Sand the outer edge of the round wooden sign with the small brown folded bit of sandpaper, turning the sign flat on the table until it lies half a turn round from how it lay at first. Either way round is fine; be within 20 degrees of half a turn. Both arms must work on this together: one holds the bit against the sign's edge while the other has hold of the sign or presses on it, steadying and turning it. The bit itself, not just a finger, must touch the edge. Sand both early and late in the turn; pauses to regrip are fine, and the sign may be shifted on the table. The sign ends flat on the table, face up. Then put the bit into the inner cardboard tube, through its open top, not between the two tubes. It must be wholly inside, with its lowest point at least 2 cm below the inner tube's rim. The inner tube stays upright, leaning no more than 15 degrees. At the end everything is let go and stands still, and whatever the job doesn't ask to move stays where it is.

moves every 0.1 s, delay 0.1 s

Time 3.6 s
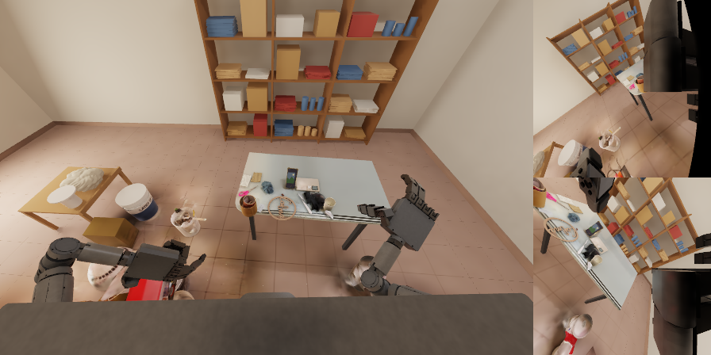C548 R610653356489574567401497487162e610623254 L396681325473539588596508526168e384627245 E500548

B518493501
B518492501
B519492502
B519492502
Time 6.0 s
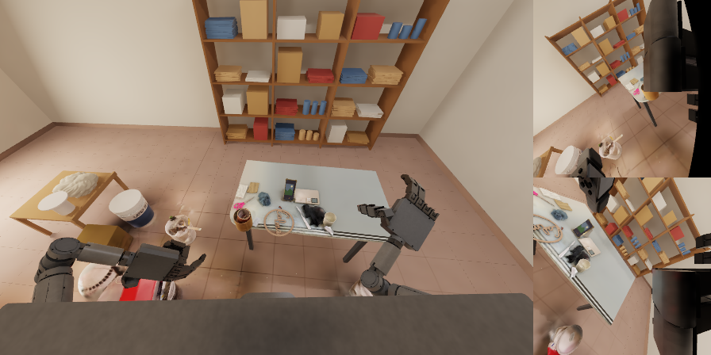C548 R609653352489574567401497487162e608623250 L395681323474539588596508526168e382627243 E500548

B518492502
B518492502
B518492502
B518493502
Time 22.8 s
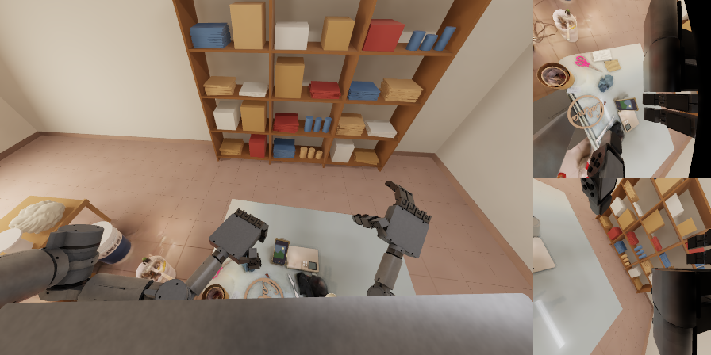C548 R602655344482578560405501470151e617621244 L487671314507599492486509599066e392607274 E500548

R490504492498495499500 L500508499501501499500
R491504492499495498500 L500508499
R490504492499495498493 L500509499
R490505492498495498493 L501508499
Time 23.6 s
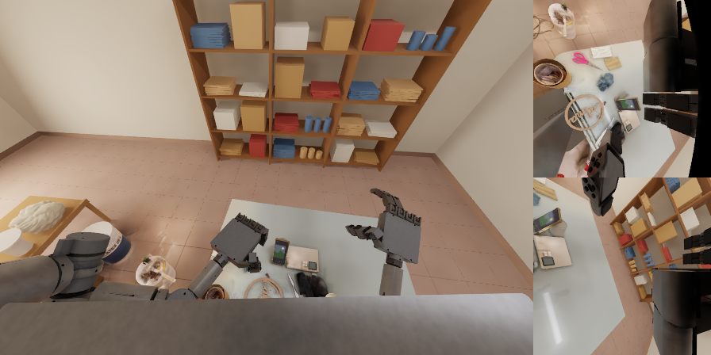C548 R592658337477582552411503455145e622620240 L487678314509599493486508599066e394610270 E500548

R490504492498495499493 L501508499
R490504492498495499493 L500508499
R490504492498495498500 L500508499
R491504492499495498500 L500508499
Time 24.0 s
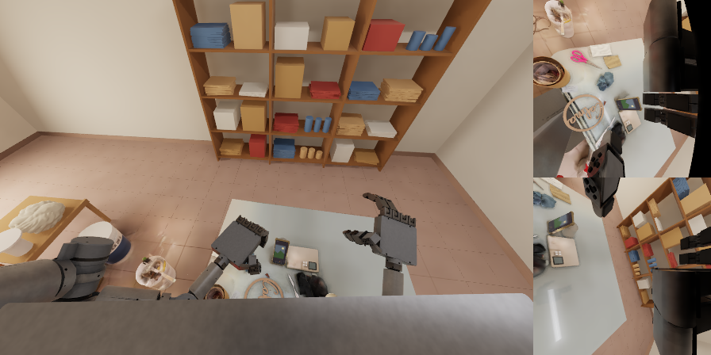C548 R588660334475584548414504448139e624619238 L487682314509599494487507599066e396611268 E500548

R490504492499494499500 L501508499500501499500
R490504492498495499500 L501508499
R491504492498495498494 L500508500
R490504492498495498494 L500508499501500500500
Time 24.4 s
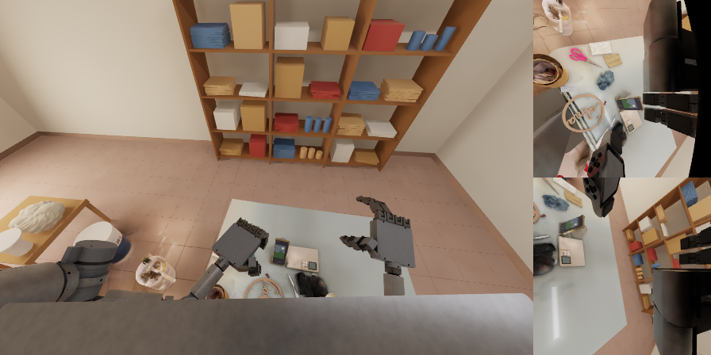C548 R584662330473586544419504441135e626618237 L487685313510599494488507599066e398612267 E500548

R490503492498495498500 L500509499
R490504492498495499500 L501509499500501499500
R490504492499495499500 L500508500
R490504492499495498500 L500508499
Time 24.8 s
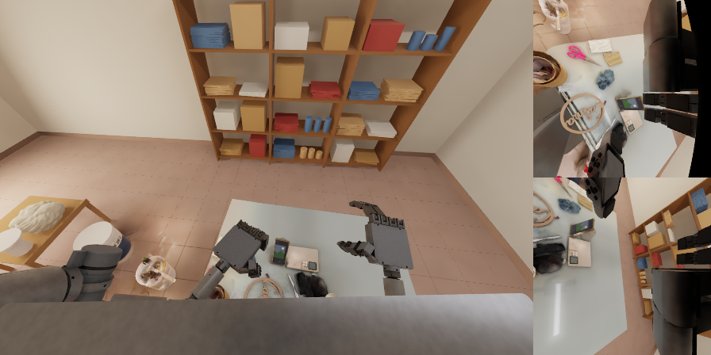C548 R579664327472587540424505435134e628618237 L487689313511599495489507599066e401613264 E500548

R490504492498495498493 L500508499501500499500
R490504492498495499493 L500508499
R490504492498495499500 L500509499
R490504492498495498500 L501508499
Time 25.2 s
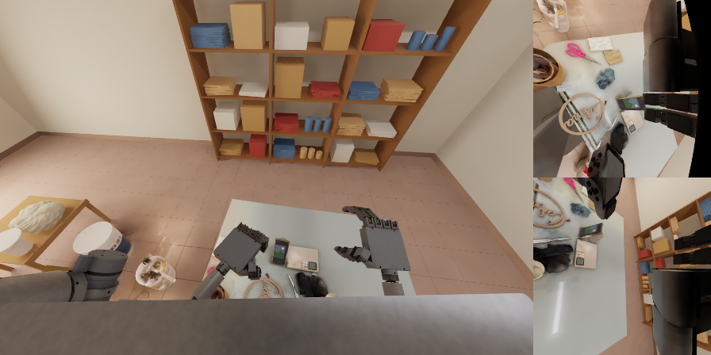C548 R575665323471589535429504429127e630617236 L487693313512599495489506599066e404615262 E500548

R490503492498495498500 L501508499501501500500
R491503492499495499500 L501508499
R491504492499495499493 L500508499
R490504492498495498493 L499508499500500499500
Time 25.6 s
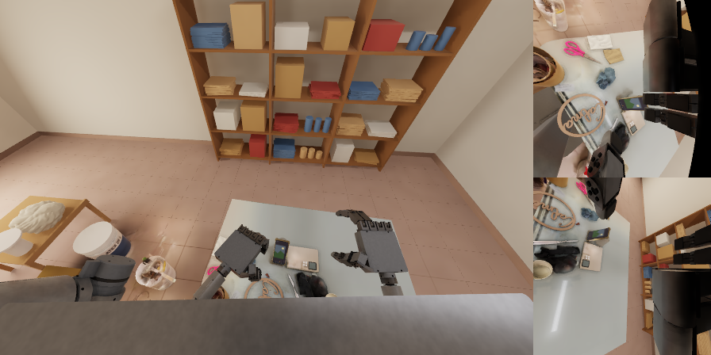C548 R571667320470590531434504425125e631617236 L488696312512599496490506599066e409615259 E500548

R490504492498495498500 L500508499
R490504492498495499500 L501509499
R490504493498495498500 L502508499501501500500
R490503493499495498500 L501508499
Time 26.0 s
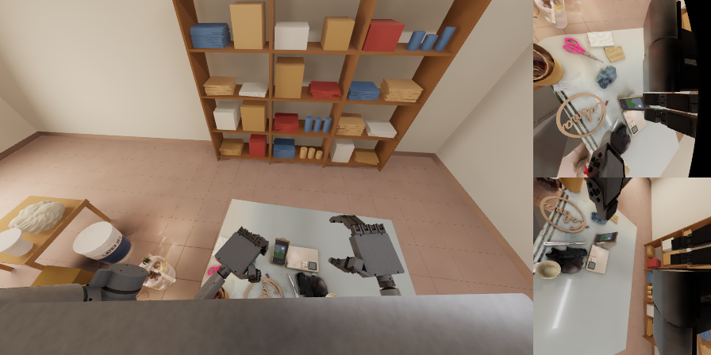C548 R566669316471592526441503420121e633616236 L488699312514599496491506599066e417615255 E500548

R489504492499495499493 L500509499
R490505492498495499493 L500509499500500499500
R490505492498495499500 L500510499
R490505492498495499500 L500510500501501499500
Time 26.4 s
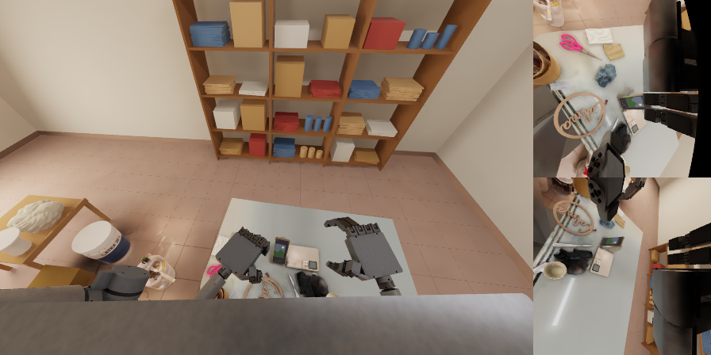C548 R559668313471593521446502416115e632616236 L486700312515599496492505600066e415616255 E500548

R490506492498495498500 L500509500
R490505492499495498500 L500510499e503510497
R490505492498495499493 L501509499
R490505493498495499493 L500510500500500499500
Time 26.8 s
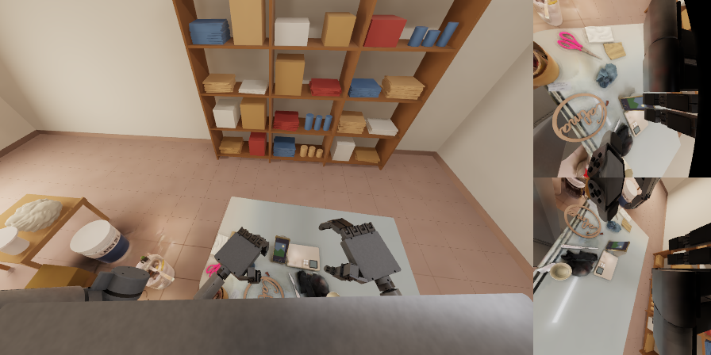C547 R558664312472595516454501411113e640612240 L489698315515599497492504600066e419614257 E500548

R490504493499495499500 L501509499
R491505492499495499500 L500510499
R490505492498495498500 L500509499501501499500
R490505493498495498500 L500509499
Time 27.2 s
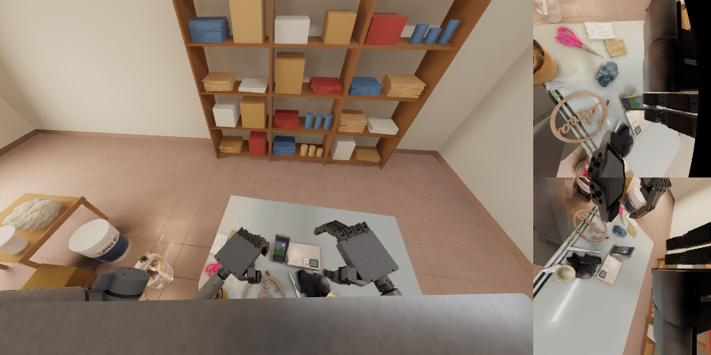C547 R553665305473596511462500408109e641615237 L489701312517599497494504600066e418619255 E500548

R490505493498495499493 L501510500
R490505492498495499493 L501510500
R490505492499495499500 L500509499
R490505493499495498500 L500509499500501499500
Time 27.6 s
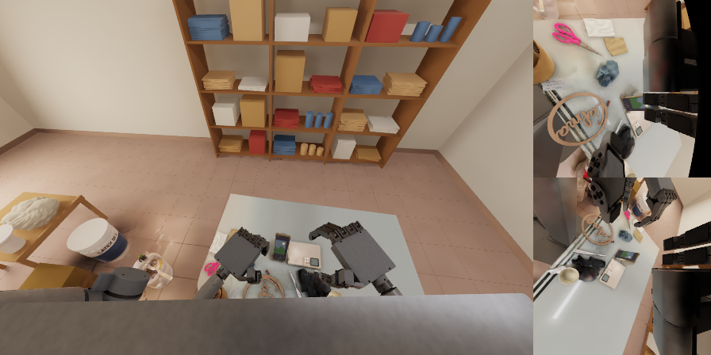C548 R546660300474596507468498405103e639610235 L486698309517599498494503600066e415615252 E500548

R490505492498495498500 L500509499
R490504492498495499500 L501509499
R490505493498495499493 L501509500501500499500
R490505493498495499493 L501510500
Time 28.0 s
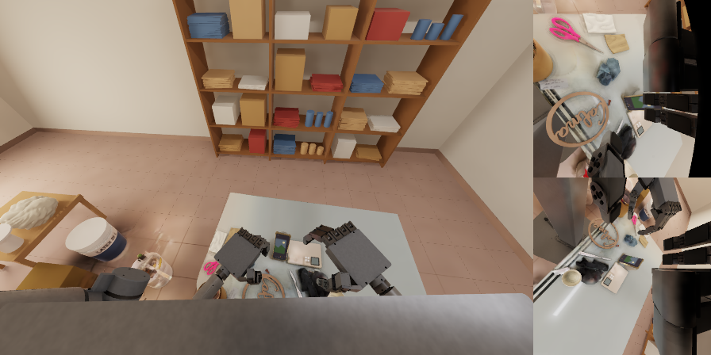C547 R543660299477597502477496403099e642612239 L488699312518598498495503600066e417618255 E500548

R490505492499495499500 L500511499
R490505492499495499500 L500509499
R490505493498495498500 L500509499501501499500
R490505493498495498500 L500509500
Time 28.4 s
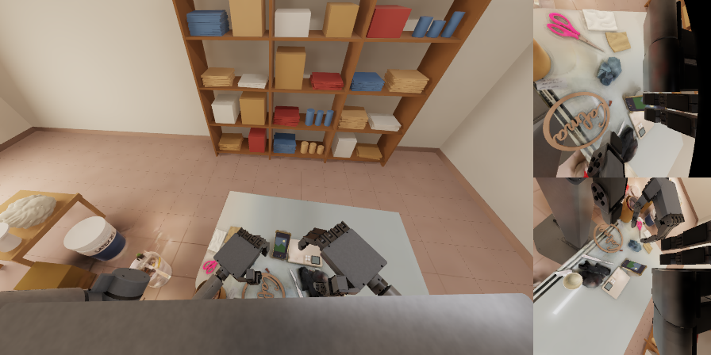C548 R540657295479598498484495401097e644611239 L489699311519598499495502600066e418617254 E500548

R490505492498495499493 L501510500
R490505492498495499493 L500509499
R489504493499495499500 L501509499500500499500
R489504493499495499500 L501509499
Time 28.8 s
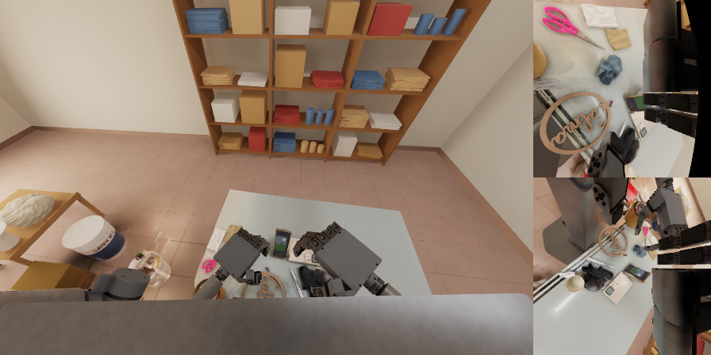C548 R535655292482598494491492401091e643611241 L489698311520598499495502600066e417617254 E500548

R489505492498495499500 L500510499500501499500
R490505492498495498500 L500510499
R493508496 L500509500
R496513500 L500507500501500500500
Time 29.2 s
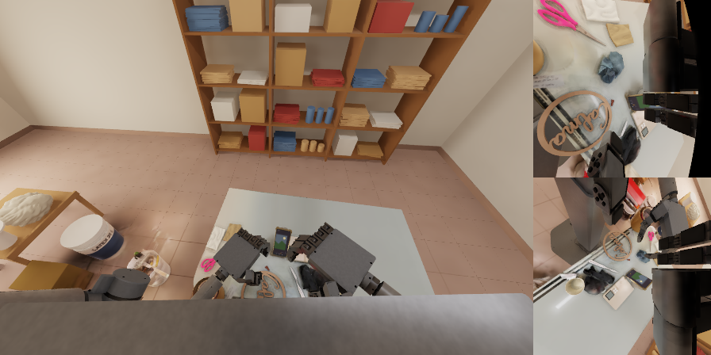C548 R531654289485598490499490401091e643613242 L490698311521598499496502600066e418618254 E500548

R497515501 L501506500
R497514500 L500507499
R498510500 L500505499500501499500
R498510500 L501505500
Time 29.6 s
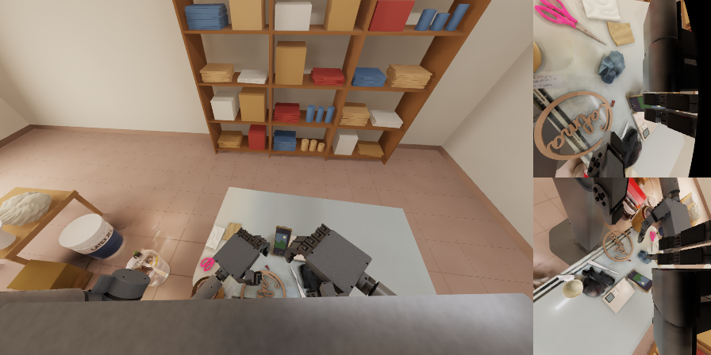C547 R530649291485598490498490401091e641607244 L489691313521598499498501600066e417612257 E500548

R497512501 L501506500e496510501
R496515500 L500507499e494511502
R497515500 L499506500
R498510500 L500505500
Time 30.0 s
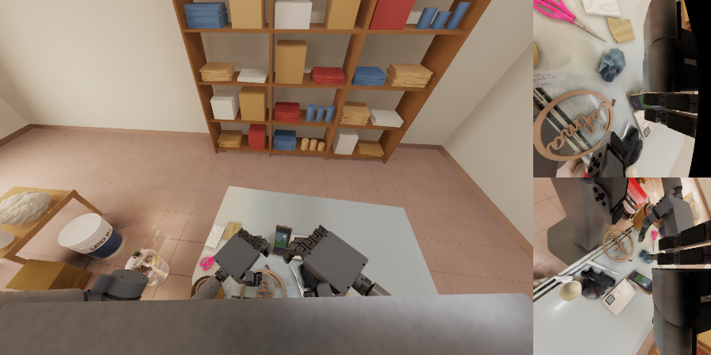C547 R528658289485598490499490401091e640614245 L489697311522598500497501600066e417618253 E500548

R498510501 L501505500501500499500e498509501
R497513501 L500506500
R497514500 L500508499
R497514500 L501506500e496510503
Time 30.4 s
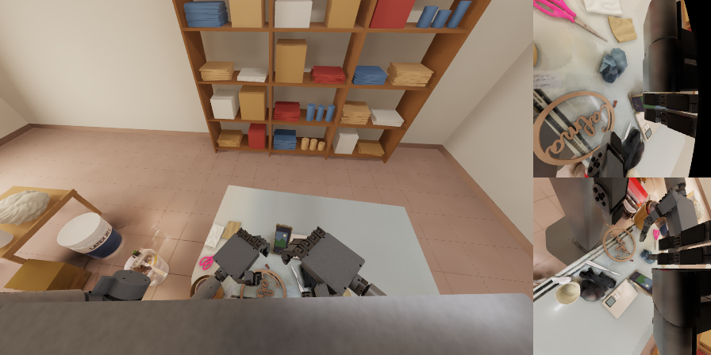C548 R527662289485598490498490401091e637615243 L488698311522598500497501600066e417619254 E500548

R497510500 L501505499501501499500e497507502
R498510500 L500505500
R497513500 L500506500
R497515501 L501506499
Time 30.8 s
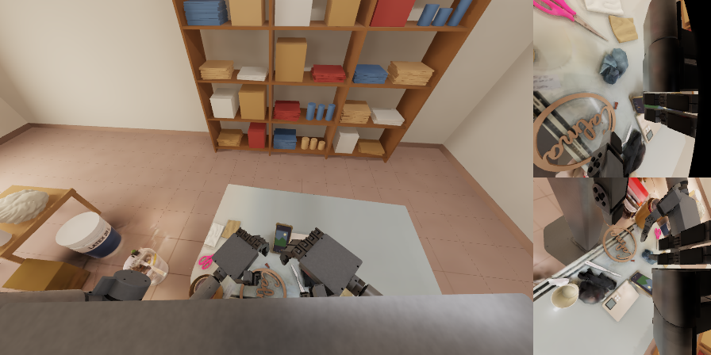C548 R526663289485598490498489401091e637615244 L489695310523597501499500600066e417617254 E500548

R497514501 L501506499e495509503
R498510500 L501506499e497507502
R498510500 L501505500
R497513501 L500506500501500499500
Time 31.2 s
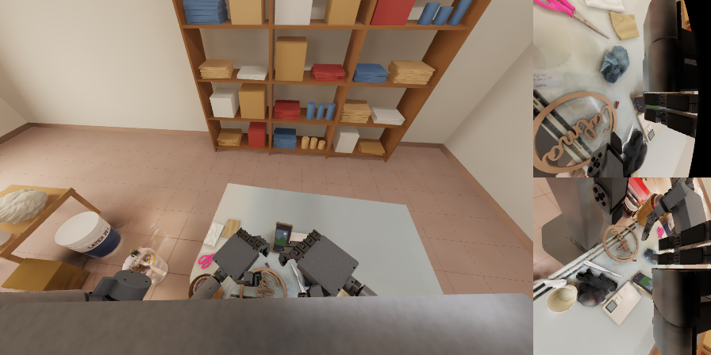C547 R526668291485598490500490401091e636619248 L489699311523597501496500600067e418621253 E500548

R497514501 L500507499
R497514500 L500507499
R498510500 L501504500
R498510500 L501504500500501499500e496507504
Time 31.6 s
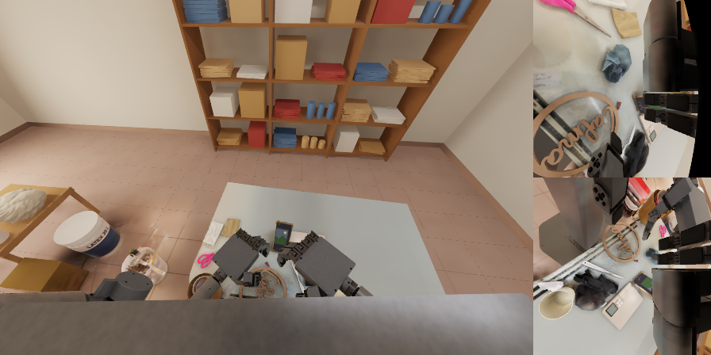C548 R524669288485598490499489401091e633618245 L489696309523597501498499600066e418619252 E500548

R497513500 L500507500e494509505
R496514500 L500507500
R496514501 L500507500501500499500
R498510500 L501504499e499507501
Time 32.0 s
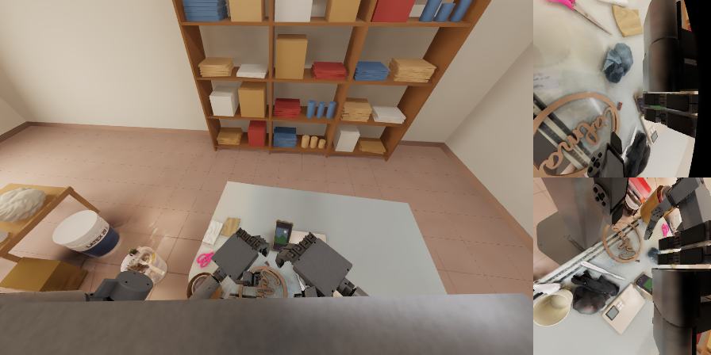C546 R524668290485598490499490401091e632614247 L490692311525597502498499600067e419615254 E500548

R498511500 L500506499e497507503
R497513501 L501506499
R497514501 L502506500e496509503
R497514500 L501507499e494510503
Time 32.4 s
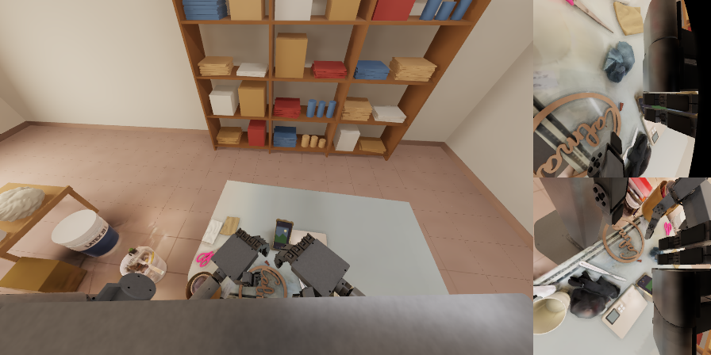C548 R523675284485598490498490401091e631619242 L492696303526597501499499600067e420619248 E500548

R497510500 L499505500
R497509500 L500505499501501500500e497508500
R497512500 L501506500e494510503
R497515500 L500507500500501499500
